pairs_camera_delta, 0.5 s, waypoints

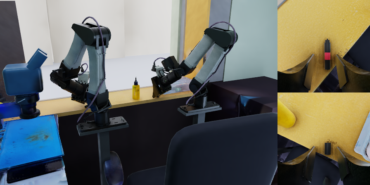R 103 9 1385, -59 38 71, 68 -24 69, 48. L -267 48 1261, 39 29 87, 89 12 -44, 48. Camera 474, -1 -95 -32

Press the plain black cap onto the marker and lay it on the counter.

R: position x=+4 y=+6 z=+2 rotation rx=+0.4 ry=+1.4 rz=+1.0 | L: position x=+6 y=+8 z=-2 rotation rx=+0.4 ry=+0.7 rz=+0.6 grip=-1
